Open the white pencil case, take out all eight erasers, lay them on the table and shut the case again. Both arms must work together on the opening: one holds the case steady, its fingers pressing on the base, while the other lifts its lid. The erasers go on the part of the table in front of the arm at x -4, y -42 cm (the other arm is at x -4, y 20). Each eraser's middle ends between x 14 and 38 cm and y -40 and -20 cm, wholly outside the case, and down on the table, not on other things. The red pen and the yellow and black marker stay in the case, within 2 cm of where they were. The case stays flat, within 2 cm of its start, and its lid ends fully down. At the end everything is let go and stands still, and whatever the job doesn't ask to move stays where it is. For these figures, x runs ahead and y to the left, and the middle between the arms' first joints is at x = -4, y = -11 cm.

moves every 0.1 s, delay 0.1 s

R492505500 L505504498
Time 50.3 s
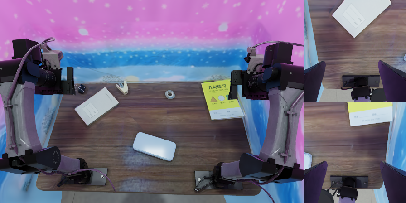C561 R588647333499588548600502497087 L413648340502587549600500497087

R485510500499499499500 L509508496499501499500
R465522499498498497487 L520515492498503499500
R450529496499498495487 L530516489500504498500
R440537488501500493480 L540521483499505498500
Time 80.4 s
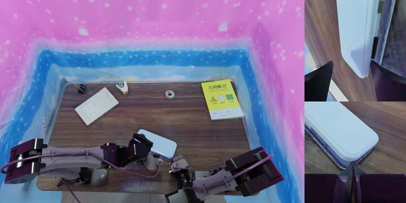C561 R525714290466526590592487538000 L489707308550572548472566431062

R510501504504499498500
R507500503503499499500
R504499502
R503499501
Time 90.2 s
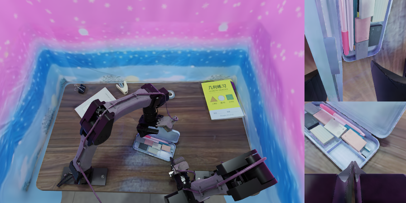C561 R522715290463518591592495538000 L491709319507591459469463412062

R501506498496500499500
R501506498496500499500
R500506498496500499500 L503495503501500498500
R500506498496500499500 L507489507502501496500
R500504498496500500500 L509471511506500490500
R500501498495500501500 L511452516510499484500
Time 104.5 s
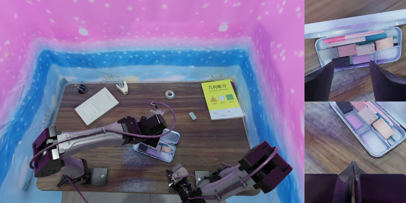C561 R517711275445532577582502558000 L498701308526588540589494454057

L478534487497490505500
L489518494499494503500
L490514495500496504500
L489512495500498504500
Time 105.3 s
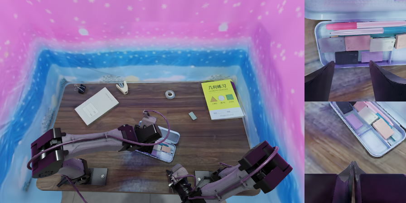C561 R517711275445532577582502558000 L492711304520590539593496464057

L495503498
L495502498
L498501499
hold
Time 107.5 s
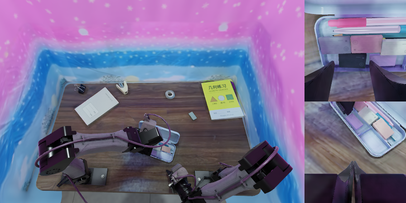C561 R517711275445532577582502558000 L490718303512592538593503464057

hold
hold
hold
L500500500499500500476
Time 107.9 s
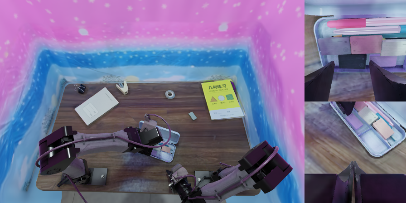C561 R517711275445532577582502558000 L490718303512592538593504463057

L500500500499500500476
L500500500500500500486
L501500500500500500492
L500500500500500500492
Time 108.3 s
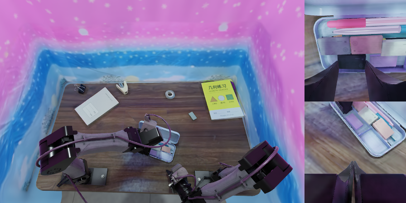C561 R517711275445532577582502558000 L490718303512592538593504462042

L501500500500500500492
L500493498500500499490
L500487497500501498490
L503470498502502493490
L507453500505503488490
L530441509507508486490
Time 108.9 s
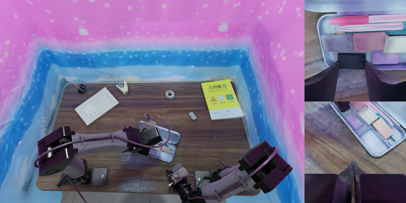C561 R517711275445532577582502558000 L488716303512592538592503462042

L548438517507514488490
L565438523507519490490
L567441524507522493490
L569450525507524495490
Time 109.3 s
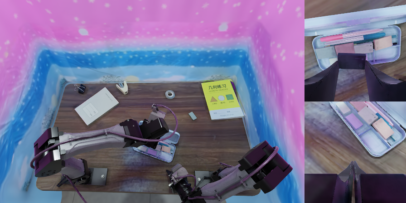C561 R517711275445532577582502558000 L504698308528586542587495451042

L572455527508525494490
L574478529508526494490
L574498529508528495490
L570522529508527495490
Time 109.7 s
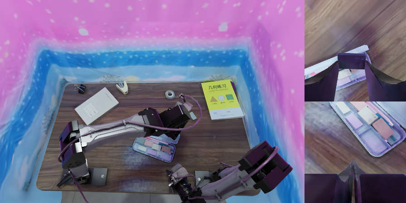C561 R517711275445532577582502558000 L529688316544580540572495431042

L565535528508526496490
L562540526507524496490
L563539526507524495490
L549535521505519496490
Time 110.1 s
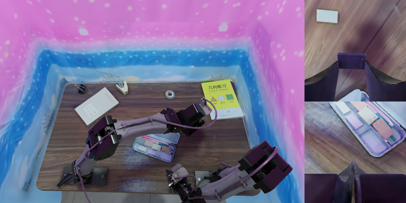C561 R517711275445532577582502558000 L551704325556575535553499415042

L536532516503515497490
L522520511501510498490
L515510509500506497490
L510498507500503496490
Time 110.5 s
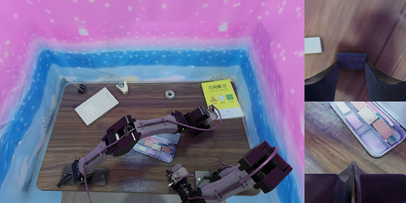C561 R517711275445532577582502558000 L560719328559575528541502409042

L507496507500502497490
L506496507500501497490
L506496506499501497490
L506496506499501497490
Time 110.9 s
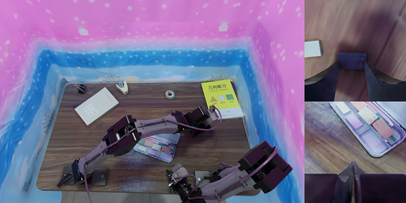C561 R517711275445532577582502558000 L561719328560575528539502408042

L506496507499501497490
L505496506
L503496504
L502497502
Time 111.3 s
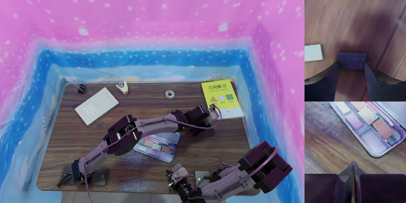C561 R517711275445532577582502558000 L562719329561574527539501408042

L502497500
L502497500
L501497500
L501498500
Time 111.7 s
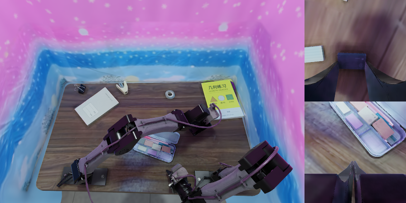C561 R517711275445532577582502558000 L562719330562574526539500408042

hold
hold
L500499500500500500514
L500499500500500500514
L500499499500500500511
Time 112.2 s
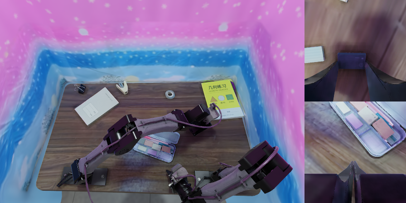C561 R517711275445532577582502558000 L562718330562574526539500408049

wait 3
L500492500501500499500
L501483501502500497500
L493466493502504498500
L485449485502508500500
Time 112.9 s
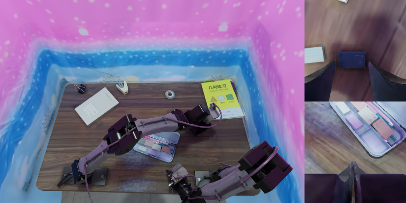C561 R517711275445532577582502558000 L562718330562574526538501408055

L469431470502517504494
L460419458503524506494
L454419451503530507491
L453426446503533509494
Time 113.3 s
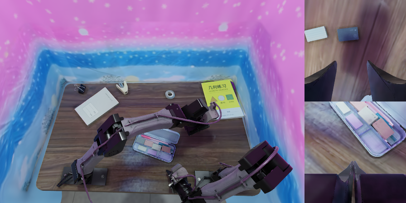C561 R517711275445532577582502558000 L551701323558579517525503403048

L452451445502535509493
L455468448503535507500
L453503458502530505500
L449537464501525506500
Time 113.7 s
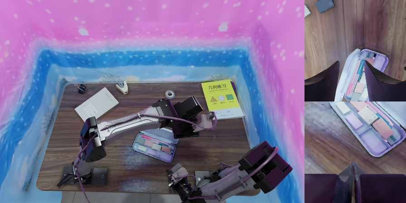C561 R517711275445532577582502558000 L534687309551586500493505400041

L453561473500520507500
L456569477499517508500
L469553484499512507500
L480533489498507505500
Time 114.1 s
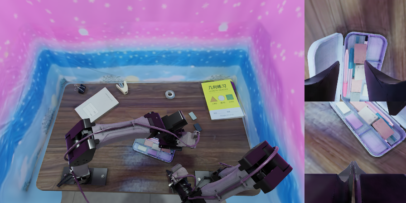C561 R517711275445532577582502558000 L521706302543590491474503404041

L492513493499504501500
L492509493498503501500
L491509492498502502500
L491508492498501502500
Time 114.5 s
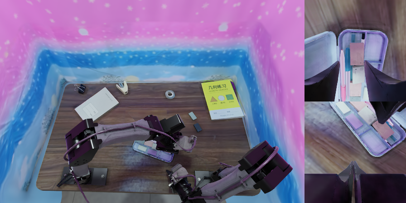C561 R517711275445532577582502558000 L519710302542590490470503405041

L491507493498501502500
L491507493498501503500
L493504494
L496501496
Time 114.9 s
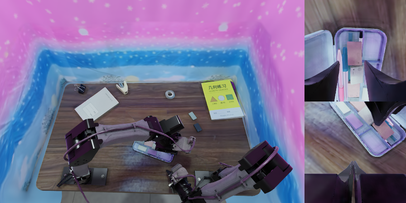C561 R517711275445532577582502558000 L518712301541591489469502405041

L497500497
L498498498
L499498499
L499498499
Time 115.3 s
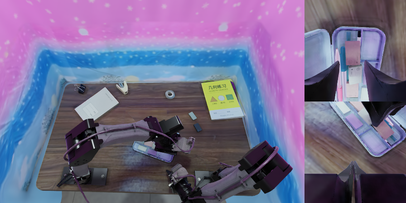C561 R517711275445532577582502558000 L517712301540591488469501405041

L500497499
L500497500
L501497500
L501497500
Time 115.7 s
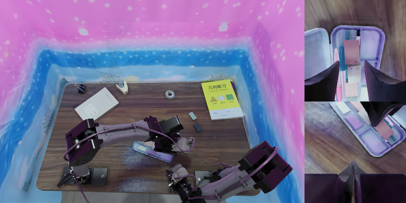C561 R517711275445532577582502558000 L517713300539591488469501405041

L501497500
L501497500
hold
hold
hold
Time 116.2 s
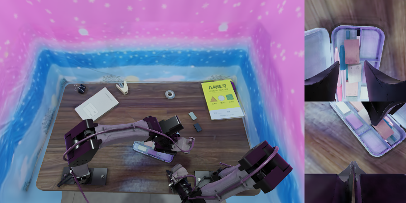C561 R517711275445532577582502558000 L517712300540591488469501405041

hold
L501505500499499500500
L502509500499498501500
L501513500498498502500
L501516500498498503500
L500518499498499504500
L500520499498499504500
L500519499498498504500
L501517499498498503500
L501515499498498503500
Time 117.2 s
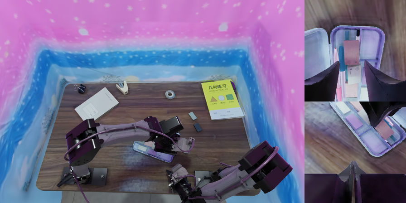C561 R517711275445532577582502558000 L517713300539591488469500405041

L500515499498499503500
L500515499498499503500
L500515499498499503500
L500512500498498502500
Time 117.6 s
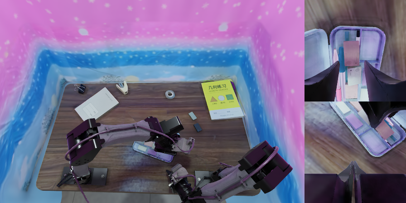C561 R517711275445532577582502558000 L517715300538592487469500405041

L500506500
L500502500
hold
hold
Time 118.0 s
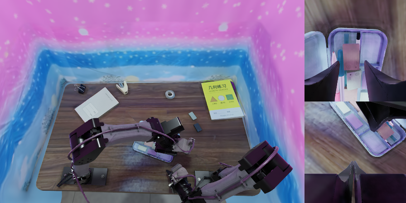C561 R517711275445532577582502558000 L517716300537592487470498405041

hold
L499502500
hold
hold
hold
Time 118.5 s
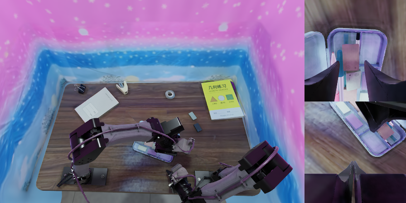C561 R517711275445532577582502558000 L517717300537592486471498404041

hold
hold
L500500500501500500475
L500500500501500500475
L500500500500500501486
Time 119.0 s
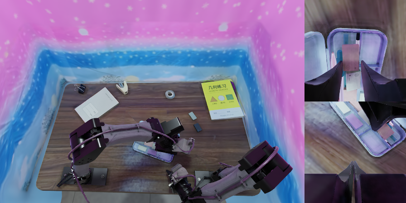C561 R517711275445532577582502558000 L517717300537592487471498404028

L500499500500500501491
L500499500500500500491
L500499501500500500491
L501493499501501499490
L502487498502501498490
L507469499503500494490
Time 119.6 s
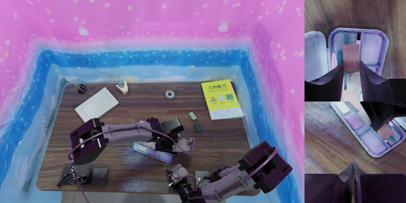C561 R517711275445532577582502558000 L517717300537592487471498404025

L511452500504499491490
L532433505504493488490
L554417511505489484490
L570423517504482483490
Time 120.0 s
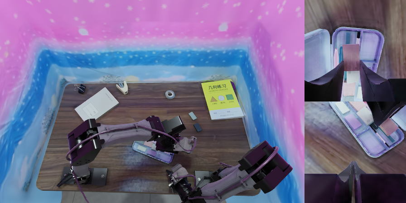C561 R517711275445532577582502558000 L520708300540591488473499404024

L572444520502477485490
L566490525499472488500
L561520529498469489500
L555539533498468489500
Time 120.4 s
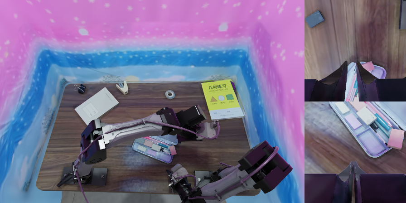C561 R517711275445532577582502558000 L545694306558581501494505400014

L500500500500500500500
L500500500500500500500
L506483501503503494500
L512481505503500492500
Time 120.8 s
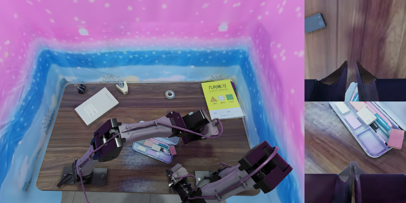C561 R517711275445532577582502558000 L550705309557582505507502400014

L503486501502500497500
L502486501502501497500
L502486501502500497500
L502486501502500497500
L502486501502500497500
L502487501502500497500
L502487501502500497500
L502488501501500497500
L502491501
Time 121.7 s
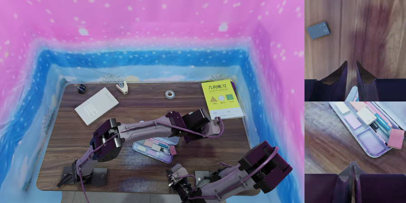C561 R517711275445532577582502558000 L552702310560580506507503400014

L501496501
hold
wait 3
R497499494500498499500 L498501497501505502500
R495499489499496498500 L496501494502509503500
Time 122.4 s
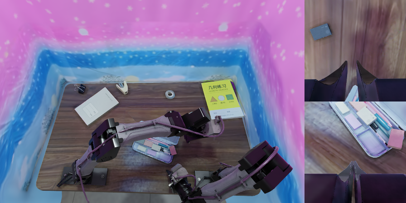C561 R517711275445532577581502558000 L552701310561579507507503400014

R488498473498492495500 L489502484505522507509
R480495458496488493500 L485501475507533509509
R476495448495486492500 L483499467509544510513
R477496447494485491500 L485494464511550509508
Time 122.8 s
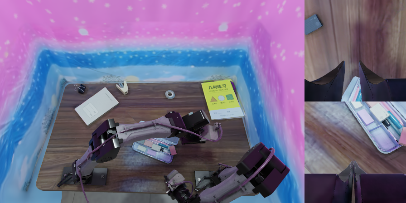C561 R513710266440535571576499565000 L546704306552585498487506401024

R483499458496488492500 L485492464511554508511
R488500470497491492500 L486492465511555508507
R494501482498494494500 L486497475510552506507
R496500489499496496500 L487503484509548505500
